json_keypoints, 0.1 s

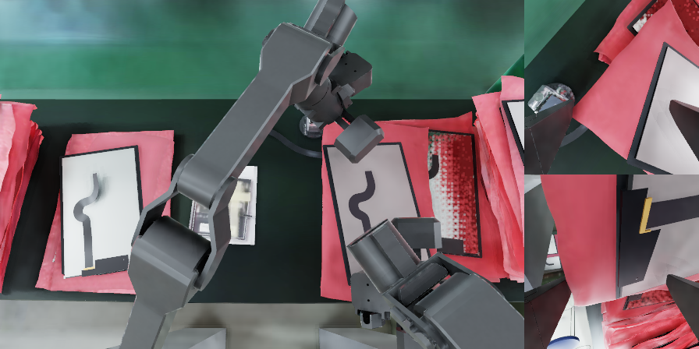R 180 -196 91, 28 -32 -91, 96 4 28, 86. L 420 -98 106, 1 -49 -87, -80 -53 29, 86. Camera 134 36 680, 33 0 -94, 0 -100 0
{"right": {"points": [146.5, -157.7, 199.4, 129.2, -197.5, 75.6, 230.8, -193.6, 105.5]}, "left": {"points": [418.4, -38.8, 210.1, 377.2, -125.8, 121.0, 461.9, -69.9, 90.3]}}

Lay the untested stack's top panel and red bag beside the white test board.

{"right": {"points": [145.8, -145.7, 201.0, 129.6, -185.4, 77.0, 230.9, -181.9, 107.9]}, "left": {"points": [417.7, -32.6, 210.1, 371.7, -116.1, 120.0, 457.2, -62.0, 88.5]}}
